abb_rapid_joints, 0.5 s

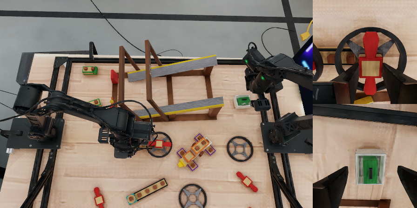R joints -58 74 43 -58 0 115, 162 -360 80, 0 0 -100, -99 -10 0, 67. L joints -5 105 68 -52 0 86, -30 140 56, 0 0 -100, 2 100 0, 31. Camera -289 24 1029, 40 0 -92, 2 -100 1
T_ROB_R: MoveAbsJ [-58.0,74.0,42.7,-58.1,-0.2,115.4], vmax, fine, tool0;
T_ROB_R: g_MoveTo 67.3;
T_ROB_L: MoveAbsJ [-5.3,105.3,67.7,-51.9,0.5,86.3], vmax, fine, tool0;
T_ROB_L: g_MoveTo 30.6;

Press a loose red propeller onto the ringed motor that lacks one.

T_ROB_R: g_MoveTo 66.1;
T_ROB_L: MoveAbsJ [-5.5,105.7,68.2,-52.3,0.2,86.2], vmax, fine, tool0;
T_ROB_L: g_MoveTo 12.3;
